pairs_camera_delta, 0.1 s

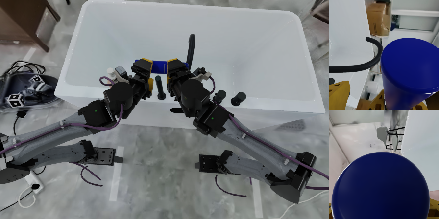R 20 -147 572, -36 -82 44, -2 48 88, 42. L -52 -132 585, 45 -76 46, 3 -50 -87, 84. Camera 837, 1 -33 -94

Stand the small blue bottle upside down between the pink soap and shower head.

R: grip=-11 | L: position x=+9 y=-15 z=-13 rotation rx=+1.5 ry=+2.5 rz=+1.2 grip=-1
